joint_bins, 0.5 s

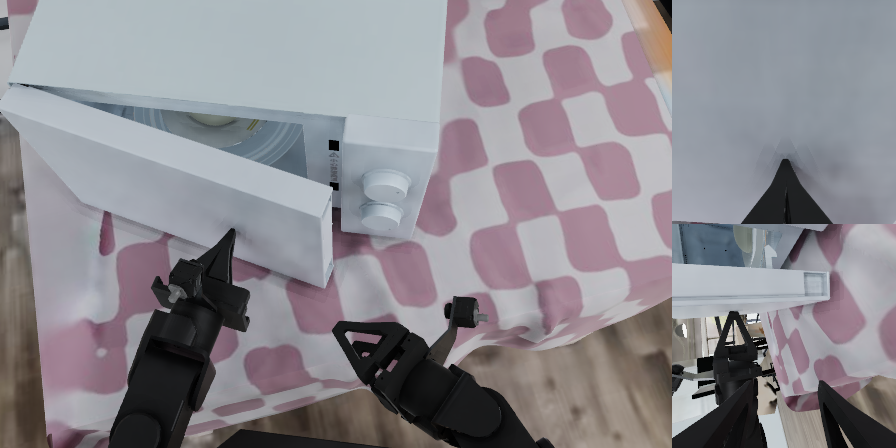R joints 9 13 38 -125 -83 -42 25, 257 42 114, 47 78 -41, -17 -37 -91, 50. L joints -21 -13 -7 114 8 1 -7, 353 194 128, 98 -17 -9, -17 -98 -3, 0. Camera 110 41 795, 38 5 -92, 12 -99 0

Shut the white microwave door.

128 128 128 128 128 128 128 129 147 136 125 116 124 132 122 0
